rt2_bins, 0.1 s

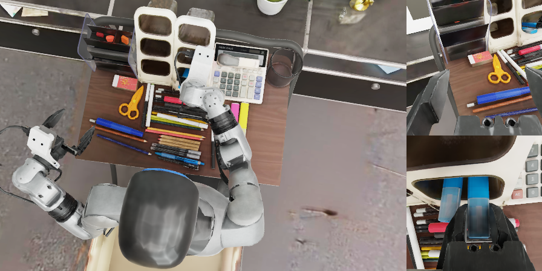R 342 18 69, 41 4 -91, -10 -99 -9, 24. L 174 282 170, 90 -33 -28, -34 -94 3, 84. Camera 46 -43 1014, 17 2 -99, 16 -99 1

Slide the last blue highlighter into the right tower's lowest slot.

0 128 128 128 129 128 128 142 128 128 128 128 128 128 0
